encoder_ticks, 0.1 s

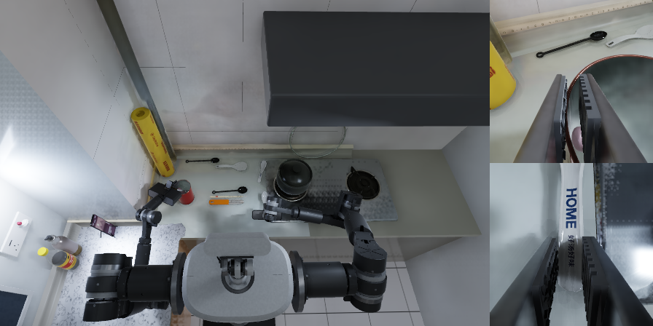R joints -46 77 12 -102 21 94 81, 411 -146 39, 42 -2 -91, -4 -100 0, 15. L joints 80 94 -82 -104 -16 55 19, 550 329 136, 80 -38 -46, -42 -91 0, 8. Camera -130 -2 1444, 52 -3 -85, -2 -100 2
1526,2919,2184,887,2290,3116,2965,15,2958,3114,1117,865,1861,2670,2267,8

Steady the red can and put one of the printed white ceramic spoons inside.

1549,2919,2201,854,2312,3153,2966,0,2958,3114,1117,865,1861,2670,2267,1
